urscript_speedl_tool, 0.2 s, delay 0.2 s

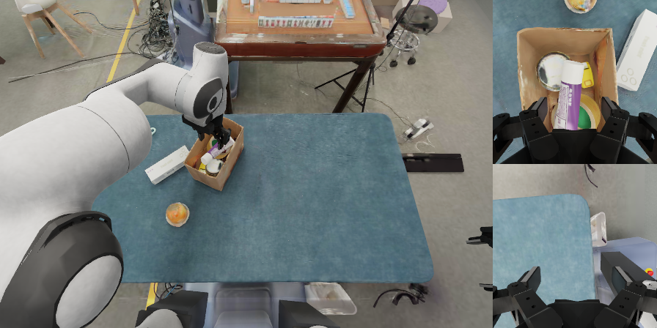R 540 552 -11, -3 100 -4, -11 -4 -99, 85. L -124 663 376, -13 97 -20, -88 -2 47, 65. Camera 852, 0 92 40, 100 0 0

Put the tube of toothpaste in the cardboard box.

speedl(in_tool([0.000, 0.000, 0.000, 0.00, 0.00, 0.00]), a=5) # right
rq_move(0) # right
speedl(in_tool([0.000, 0.002, 0.000, 0.00, -0.03, 0.00]), a=5) # left
rq_move(0) # left
